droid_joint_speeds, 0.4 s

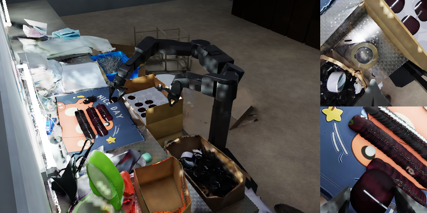R joints -96 15 106 -59 -93 0 45, 665 -36 144, 50 30 -81, 69 -71 17, 55. L joints 115 -51 -113 124 109 34 -64, 374 188 169, 17 -13 -98, -57 -82 1, 0. Camera 914 1482 1116, -28 -78 -56, -94 34 0

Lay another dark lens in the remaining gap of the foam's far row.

[-0.11, 0.73, -0.04, -1.11, -0.27, -0.76, 0.10, 0.47, 0.00, 0.00, 0.00, 0.00, 0.00, 0.00, 0.00, 1.00]
